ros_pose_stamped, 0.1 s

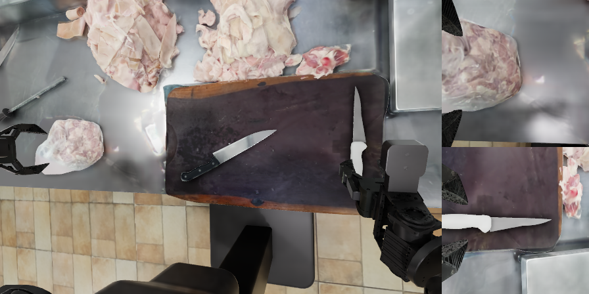R 252 -362 123, 37 -1 -93, -2 -100 0, 51. L 297 564 128, 1 -18 -98, -100 -6 0, 95. Camera 300 -219 750, -1 30 -95, -2 -95 -30
right_pose: {position: {x: 0.2522, y: -0.3619, z: 0.1225}, orientation: {x: 0.982, y: -0.012, z: 0.189, w: 0.001}}
right_gripper: {position: 0.0511}
left_pose: {position: {x: 0.2970, y: 0.5638, z: 0.1280}, orientation: {x: 0.726, y: -0.682, z: 0.065, w: 0.060}}
left_gripper: {position: 0.0946}

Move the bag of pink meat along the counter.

right_pose: {position: {x: 0.2520, y: -0.3620, z: 0.1224}, orientation: {x: 0.982, y: -0.011, z: 0.189, w: 0.001}}
right_gripper: {position: 0.0523}
left_pose: {position: {x: 0.2973, y: 0.5630, z: 0.1227}, orientation: {x: 0.725, y: -0.682, z: 0.068, w: 0.062}}
left_gripper: {position: 0.0816}
